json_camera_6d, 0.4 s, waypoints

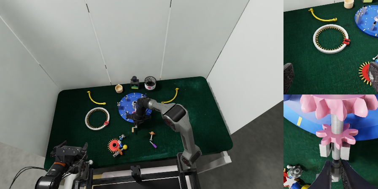R -36 197 1060, -22 69 69, 97 6 24, 13. L -333 252 784, 4 -40 92, 100 9 -1, 100. Camera 1051, -1 -53 -85
{"right": {"position": [-0.036, 0.197, 1.060], "rotation": [-0.126, -0.725, 0.677, 0.968, 0.060, 0.244], "gripper": 0.013}, "left": {"position": [-0.333, 0.252, 0.784], "rotation": [0.078, -0.912, -0.402, 0.996, 0.087, -0.005], "gripper": 0.100}}

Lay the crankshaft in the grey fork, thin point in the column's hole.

{"right": {"position": [-0.035, 0.196, 1.059], "rotation": [-0.138, -0.708, 0.692, 0.967, 0.054, 0.248], "gripper": 0.000}, "left": {"position": [-0.332, 0.252, 0.784], "rotation": [0.078, -0.912, -0.402, 0.996, 0.087, -0.005], "gripper": 0.100}}
